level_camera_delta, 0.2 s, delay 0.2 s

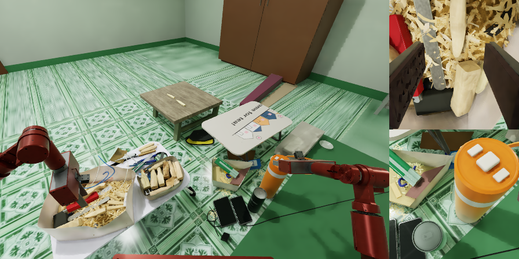R 409 586 482, 0 71 71, 100 -1 1, 94. L -405 594 316, 2 100 -4, 47 -5 -88, 41. Base. Camera 737, 0 64 77, 100 -1 0

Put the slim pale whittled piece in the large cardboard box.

R500500500500500500500 L500477503501500500499 B500500500
